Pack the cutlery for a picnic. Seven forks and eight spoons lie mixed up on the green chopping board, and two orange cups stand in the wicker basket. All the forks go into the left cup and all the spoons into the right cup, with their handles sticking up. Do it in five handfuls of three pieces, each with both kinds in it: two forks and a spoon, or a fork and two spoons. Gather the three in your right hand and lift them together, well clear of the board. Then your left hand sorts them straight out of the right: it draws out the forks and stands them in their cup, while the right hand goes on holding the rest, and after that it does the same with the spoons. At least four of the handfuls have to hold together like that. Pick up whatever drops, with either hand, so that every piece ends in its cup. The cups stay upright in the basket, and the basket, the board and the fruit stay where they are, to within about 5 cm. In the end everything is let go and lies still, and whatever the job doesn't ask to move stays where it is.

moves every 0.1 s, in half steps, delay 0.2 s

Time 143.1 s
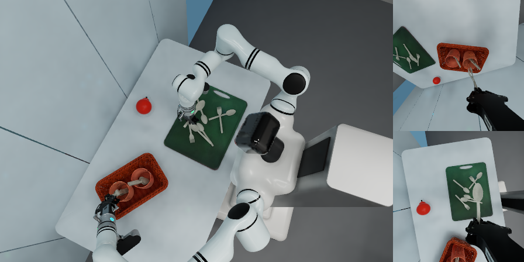C574 R492768338500600500582500443009e524687379 L413757259469577556421513440003e485672197

L493494503501502502498
L494494507500502504498e496494508
L495494508
L495490510
L498492511
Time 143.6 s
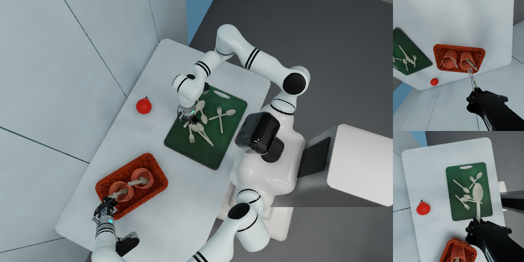C574 R492768338500600500582500443009e524687379 L412758257468578554421510440003e485672198

L500494513
L500494513
L500494513
L500494513
L500494511
L500496506
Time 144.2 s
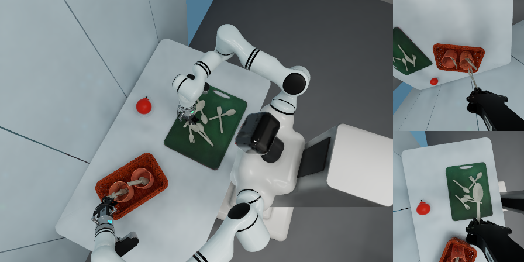C574 R492768338500600500582500443009e524687379 L411757258468577555421510440003e485671198

hold
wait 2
L500512504
L500524506
L499542509
L498556507
